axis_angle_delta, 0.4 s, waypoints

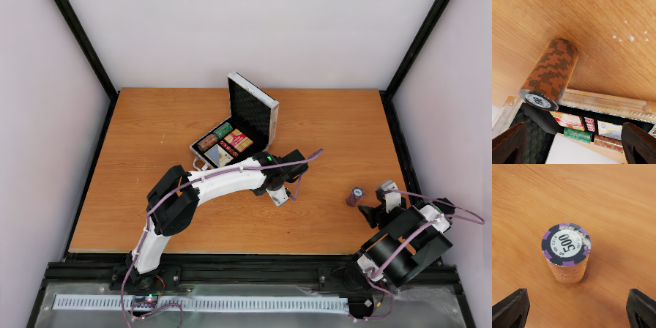R 215 -381 71, 68 40 -61, 50 -86 0, 69. L 302 -47 98, 56 8 -83, -55 79 -29, 68. Camera -178 1 952, 52 1 -85, 0 -100 -1

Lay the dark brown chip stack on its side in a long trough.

right position: 0.0 0.5 0.4; rotation: 0.75 -0.64 0.18 2.9; gripper: 7.0
left position: -0.1 -1.9 -0.6; rotation: 0.79 0.00 -0.62 17.6; gripper: 6.8
